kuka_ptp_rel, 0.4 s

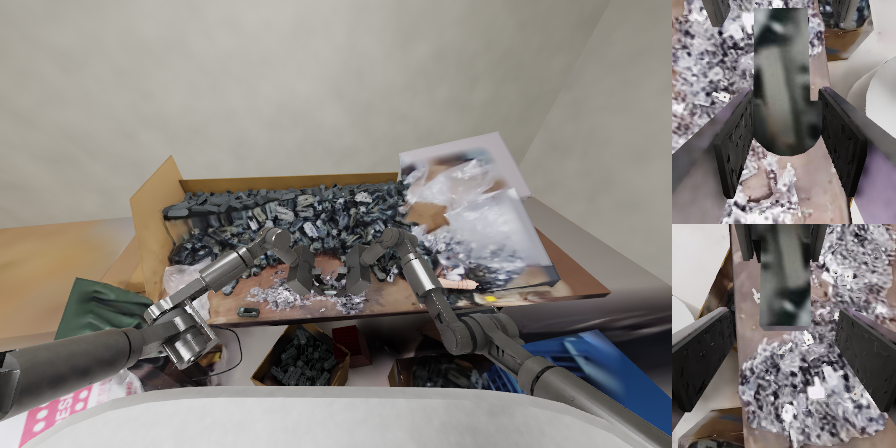R joints 149 -102 -91 -31 24 84 -80, 583 -8 111, 2 50 -87, 100 0 2, 61. L joints -128 -97 134 -61 -45 74 51, 581 57 104, 0 -50 -87, -100 1 0, 34. Torso joints 286. Base. Camera 58 1 858, 77 0 -64, 1 -100 1

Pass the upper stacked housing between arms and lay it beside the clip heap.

R: PTP_REL {A1 0.64, A2 -0.03, A3 -1.29, A4 1.76, A5 1.24, A6 -1.01, A7 0.30}
R: GRIP(47.4)
L: GRIP(0.0)
